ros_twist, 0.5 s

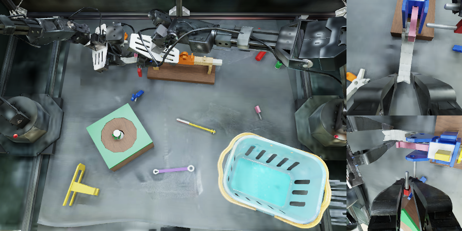R 175 116 102, 7 51 -86, -5 -86 -51, 4. L 231 190 30, 5 -57 -82, -100 -5 -2, 20. Camera -248 -5 862, 32 2 -95, 2 -100 -2

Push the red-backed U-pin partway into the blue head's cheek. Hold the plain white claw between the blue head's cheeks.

right_twist: {linear: {x: 0.000, y: 0.000, z: 0.000}, angular: {x: 0.00, y: 0.00, z: 0.00}}
right_gripper: {position: 0.000}
left_twist: {linear: {x: -0.002, y: -0.016, z: 0.008}, angular: {x: 0.00, y: 0.00, z: 0.00}}
left_gripper: {position: 0.000}
